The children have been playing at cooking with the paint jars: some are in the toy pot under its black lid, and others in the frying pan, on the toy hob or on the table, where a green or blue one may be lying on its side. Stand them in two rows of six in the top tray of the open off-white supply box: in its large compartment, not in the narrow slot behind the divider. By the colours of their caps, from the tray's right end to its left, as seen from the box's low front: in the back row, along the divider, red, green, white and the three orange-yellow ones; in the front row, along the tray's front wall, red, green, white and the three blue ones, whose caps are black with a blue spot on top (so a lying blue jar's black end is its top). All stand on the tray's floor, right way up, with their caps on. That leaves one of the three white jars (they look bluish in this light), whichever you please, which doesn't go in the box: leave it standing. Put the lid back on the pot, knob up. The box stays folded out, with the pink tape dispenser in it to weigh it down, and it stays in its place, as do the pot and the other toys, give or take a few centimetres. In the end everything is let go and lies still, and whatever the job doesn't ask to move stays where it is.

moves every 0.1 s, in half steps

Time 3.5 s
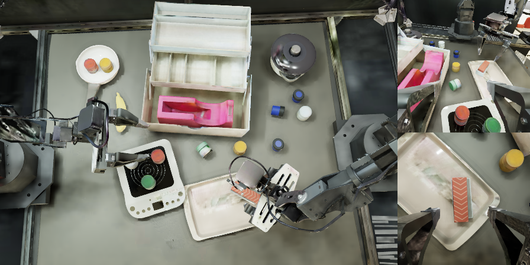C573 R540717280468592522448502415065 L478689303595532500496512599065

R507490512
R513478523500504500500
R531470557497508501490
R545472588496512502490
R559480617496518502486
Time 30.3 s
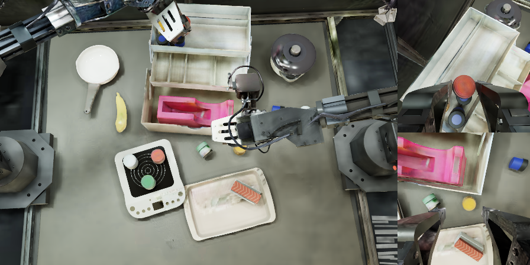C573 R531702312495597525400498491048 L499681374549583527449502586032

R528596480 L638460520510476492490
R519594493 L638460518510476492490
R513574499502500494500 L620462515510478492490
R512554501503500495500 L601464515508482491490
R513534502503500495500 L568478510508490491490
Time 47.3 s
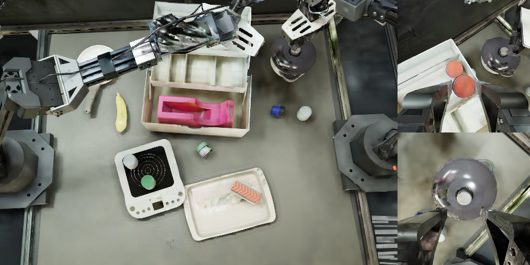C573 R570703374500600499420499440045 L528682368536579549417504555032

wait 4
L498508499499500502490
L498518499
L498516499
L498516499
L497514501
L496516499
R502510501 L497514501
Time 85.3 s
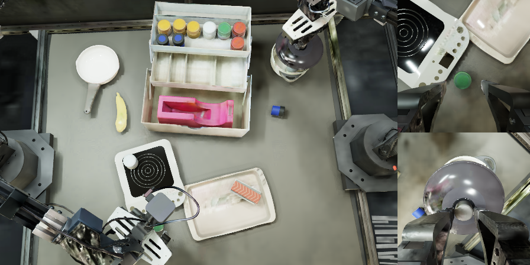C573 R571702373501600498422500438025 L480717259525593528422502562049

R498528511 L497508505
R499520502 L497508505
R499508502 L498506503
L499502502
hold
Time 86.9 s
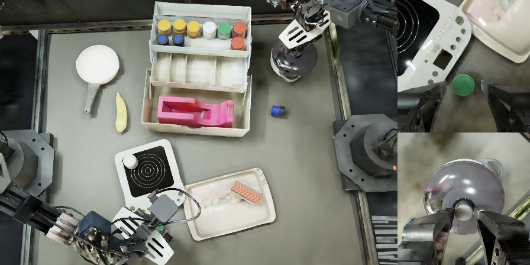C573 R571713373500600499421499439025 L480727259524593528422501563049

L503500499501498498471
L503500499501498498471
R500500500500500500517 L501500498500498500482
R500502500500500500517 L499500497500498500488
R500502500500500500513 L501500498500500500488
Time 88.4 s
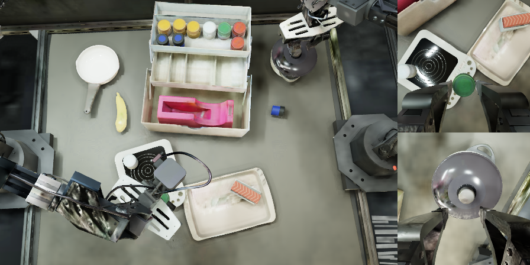C573 R570706369498600495404497471041 L486697277524593529422500563032

R483490457489570505500 L552372648502500494490
R487498451489572502500 L556392650502500494490
R490498450487572501500 L556410650501500491490
R487496451489572502500 L556438650501500491490
R485494454491572503500 L557462649501500491490
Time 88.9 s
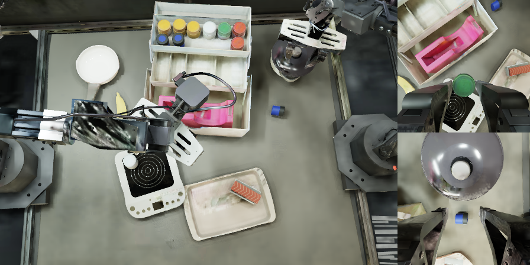C573 R568706359492599488405496531041 L497680309525592530423500564032

R486494457491572503500 L558478650503500492490
R486494457491572503500 L560480651503500492490
R486494457491572503500 L561480649503502492490
R486494457491572503500 L561480654502500489490
R486496457491570503500 L559478653502500489490
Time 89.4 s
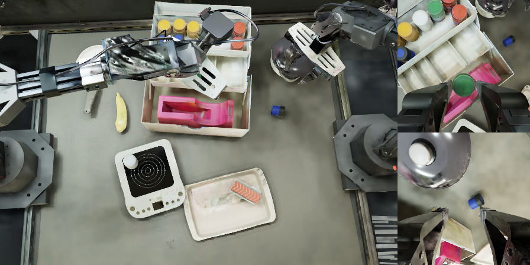C573 R566706350483598488440500580041 L508679342527591531423501564032

R486498457491572503500 L557476652504500491490
R486496457492572502500 L550476630503502492490
R487498455490572501500 L542478610503502492490
R488502456489570502500 L530488573503502492490
R488506456491570503500 L520500545504502493490
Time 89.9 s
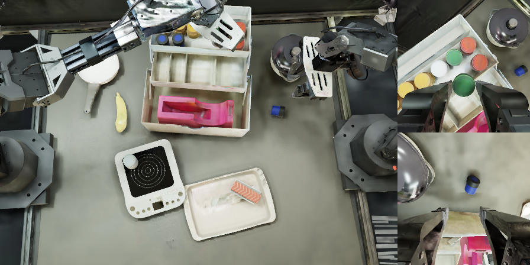C573 R563706342475597492497507600041 L516681366529591531423502564032

R490524462492560502500 L513504521504502493490
R492540466493548500500 L512504508504502493490
R496556478496530499500 L508496503503502495490
R497568483498516499500 L503490502
R499558490498508499500 L501488503
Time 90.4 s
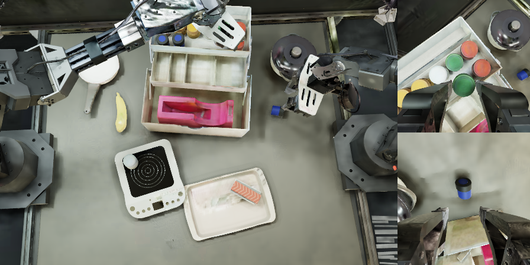C573 R561715337472596497527511596041 L517684368530590531424503565032

R501544491 L502486501
R501524491 L502486501
R500512493 L502484501
R501508491 L500488500
R501506491 L499488502
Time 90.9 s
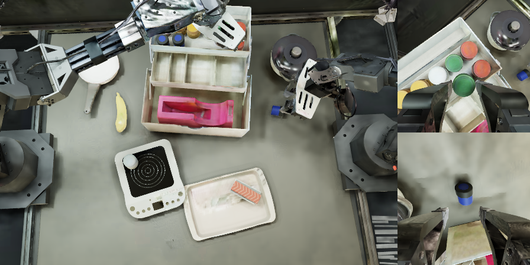C573 R561719337472596498529511595041 L518684368530590532424503565032

R501506491 L500486500
R503506492 L500486500
R502504494 L500488500
R502502497 L500492500
L500496500
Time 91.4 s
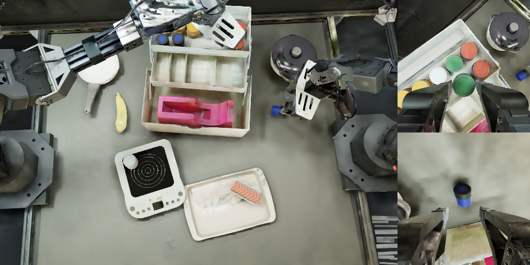C573 R561719336472596497528511595041 L518682368531590532424503565032

hold
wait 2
R498510499500498500500 L504506501499506502490
R498518499 L507514500499510502490
R497532498500498500500 L507514500499508502490
R498542496 L505516503
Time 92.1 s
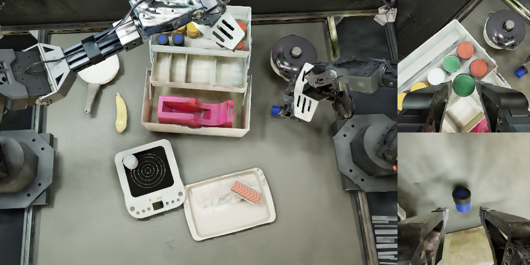C573 R561723336473596496526512596041 L518682367532590530427503569032

R498544496 L502516504
R498542496 L502516504
R499532497 L501516506
R499522497 L501516506
R500510500 L502530504497500505490
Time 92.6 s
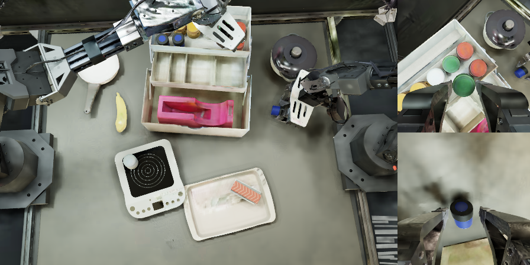C573 R560731335473596496526512596041 L519683367532590530428503569032

L502540504496500507490
L502542504496500507490
L503540507496498507490
R503502499500500500478 L502532504496498507490
R500502500500500500478 L502524504497500505490
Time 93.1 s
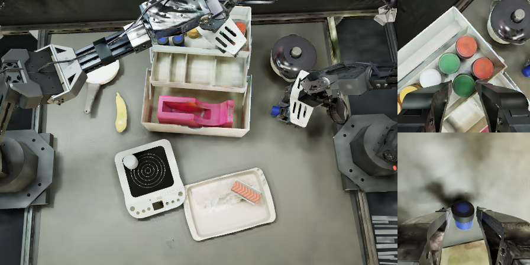C573 R560731335473596496526512596031 L519691368528592527427501569032

R500500500500500500487 L502514501
R500500500500500500490 L502508501
R500502500500500500490 L501506498499500502514
R500502500500500500490 L501506498499500502505
R496484507504496498490 L501504498
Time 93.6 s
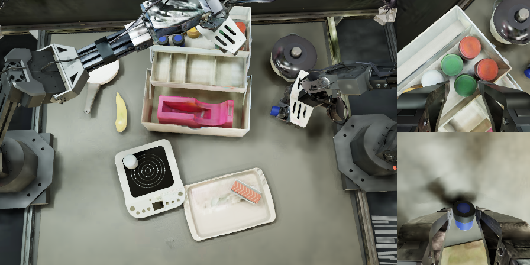C573 R560731335473596496526511596030 L519692369527592527427501568039

R492466512506492494490 L502506497
R497438515512482482490 L504482498501500498500
R501416517517474471490 L506458499503500495500
R510420517521464458490 L496440488502504497500
R515432520523458451490 L485426476501508498500
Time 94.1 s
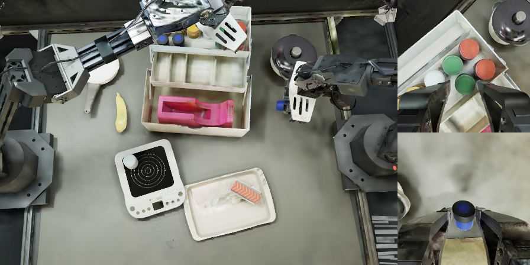C573 R563720336495600501509499600030 L518688368527593527427501569037

R519456522526456447490 L462432446500516500500
R520478523525458445490 L444440422501522498500
R520488523525458445490 L422470394499530502506
R520492523525458445490 L409492381499534504506
R519490525525458445490 L401506375498536506507
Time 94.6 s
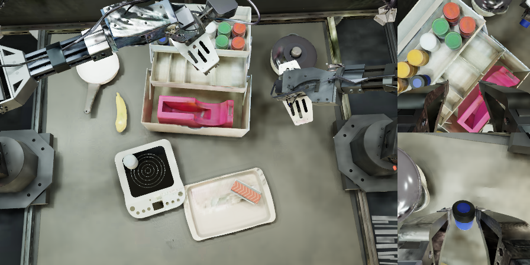C573 R570717340535591523472487595030 L504681350529593521443500582043

R517488526527456446490 L399510374498536506500
R512486525526456447490 L396510375497536505506
R510486524526456447490 L395510377496536507500
R510486524524456446490 L396520379497536505500
R510484524524456446490 L397534378497536508500
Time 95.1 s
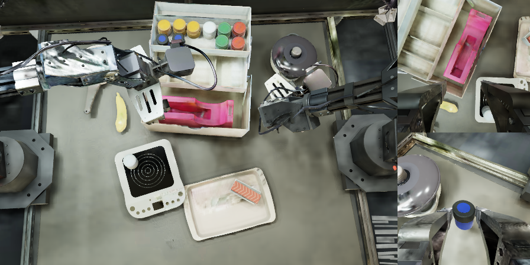C573 R575717344556565552438491578030 L483681323531594511468500595049

R507486522521462454490 L398560379497536508500
R509486518518468462490 L400580380497536508500
R507498514514478476490 L414600399497530508500
R505508511510486485490 L424610413497526508500
R501514506506494492490 L449606444498518506500
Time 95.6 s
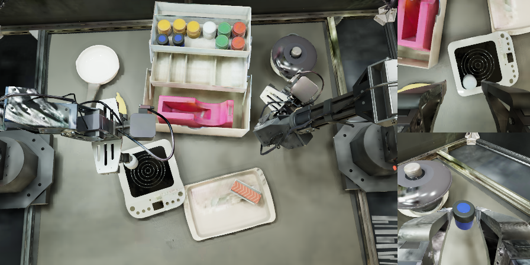C573 R576718347558546568424501564030 L466697300530595502491500600049

R499518504 L467598466499510504500
R499510502 L482576483499504504500
L487560494500500507500
R498494503 L488542497500500507500
R498494503 L489528498500500507500
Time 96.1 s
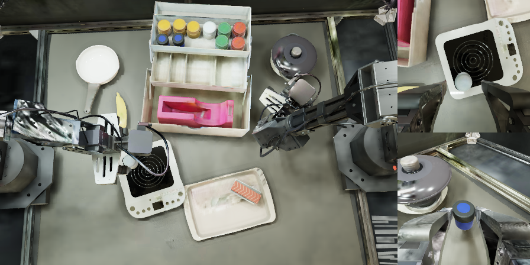C573 R577720347558545568423502564030 L464707297531595501495500600049

R498494503 L488522497498500506500
R499494502 L488522497500500507500
R500494500 L487520498500498507500
R499496502 L487520498500498507500
R498496499 L491514499
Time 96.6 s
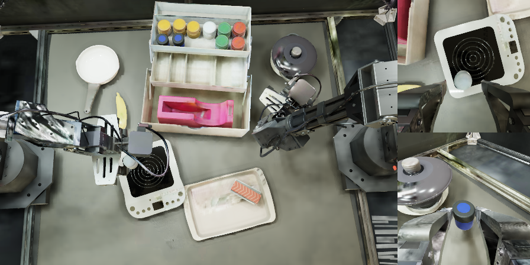C573 R576720347558544569423501564030 L463709297529596501495500600049

L494510498
L497506501
hold
hold
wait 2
R502510501 L500510500
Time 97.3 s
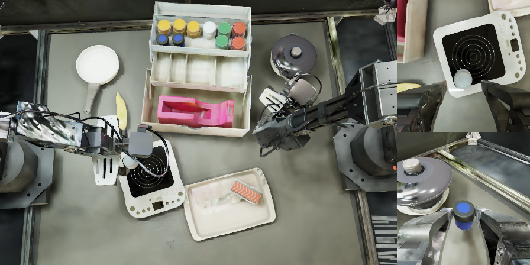C573 R576720347557545569423500564030 L463710297528596501494500600049

R502520501 L500522500
R500534500 L500536500
R502542501 L500542500
R502538501 L500536500
R502532501 L499526502
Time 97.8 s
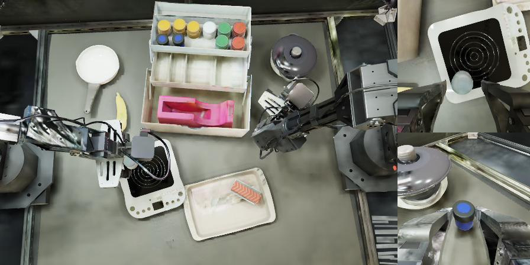C573 R576725347557545569423499564030 L463717297528596501495500600049

R502520501 L499514502
R501512503 L499506502
R499508502
R499506502
R500506500 L499502502500500500471
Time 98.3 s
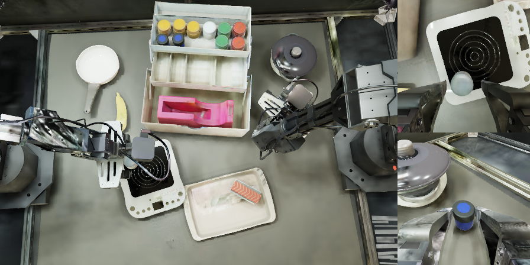C573 R576726347557545569423500564030 L463718297528596501495500600043

R499506502 L499502502500500500471
R499506502500500500514 L500502500500500500482
R499504502499500502511 L500500500500500500488
R499502502499500502508 L500500500500500500488
L500500500500500500488
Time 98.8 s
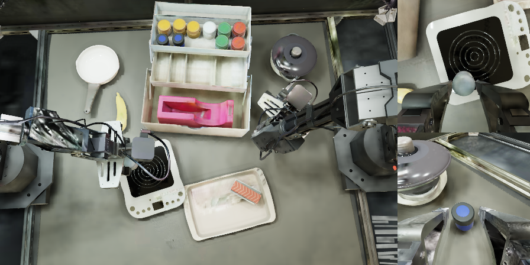C573 R576727347557545569423500564040 L463718297528596501495500600033

L508482503499500497490
L517464507499498494490
R493488500496500507500 L532432531500490493490
R486476500491500513500 L546404553501482491490
R488448499478498522500 L561382585500470493490
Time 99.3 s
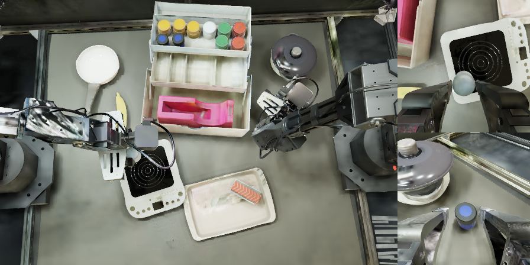C573 R574725347554550568422499563040 L466709302528596503488501599033

R496426499468496527500 L573370607500460493490
R503428499458496534505 L581366624499452494490
R508440498453496538505 L583368631501452496490
R511468498450494539505 L585384632501452496490
R509488497448494538500 L585398632501452496490
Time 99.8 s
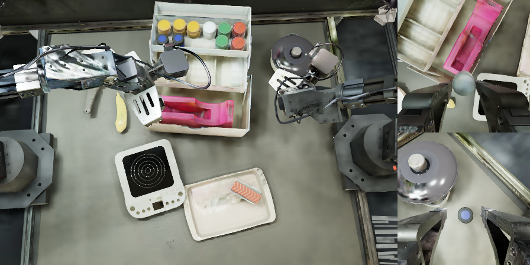C573 R574713347534582547419500559046 L483685328526596512454501589033

R509500494448496538500 L585422632502450494490
R507504493448496538500 L584442633502450494490
R503506492455498535500 L582456632502452494490
R500504493463498530500 L582462632503452492490
R496514495474500521500 L571466613503458492490
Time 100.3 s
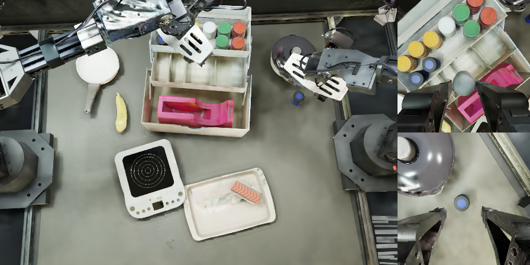C573 R575713346511598516417500555046 L501679356521596520425502566033

R495524497484500513500 L561470596503464492490
R497530498493500507500 L541484564504478493490
R499534497 L525498541504488493490
R501524498 L513500521504494493490
R501514498 L506500513504496493490
